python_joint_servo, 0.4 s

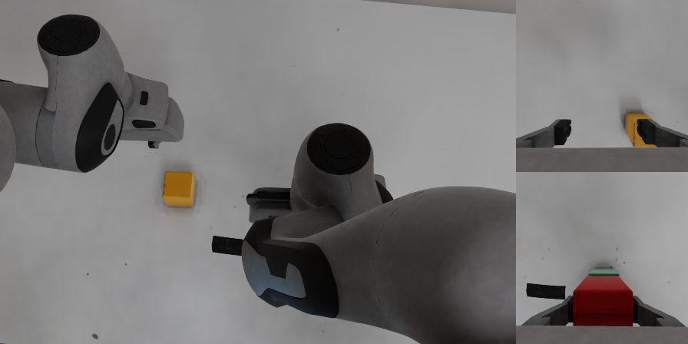R joints 9 6 7 -155 -1 161 62, 389 -135 82, 0 0 -100, 1 -100 0, 48. L joints -14 14 5 -135 -3 149 38, 506 174 106, 0 0 -100, 1 -100 0, 77. Camera 140 -59 898, 38 2 -93, 5 -100 0
right.servo_j([0.162, 0.102, 0.115, -2.705, -0.025, 2.803, 1.079])
right.gripper.move(0.048)
left.servo_j([-0.239, 0.251, 0.081, -2.358, -0.047, 2.607, 0.666])
left.gripper.move(0.077)

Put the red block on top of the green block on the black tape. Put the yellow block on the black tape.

right.servo_j([0.158, 0.078, 0.118, -2.710, -0.016, 2.787, 1.066])
right.gripper.move(0.078)
left.servo_j([-0.354, 0.191, 0.034, -2.450, -0.013, 2.642, 0.475])
left.gripper.move(0.078)
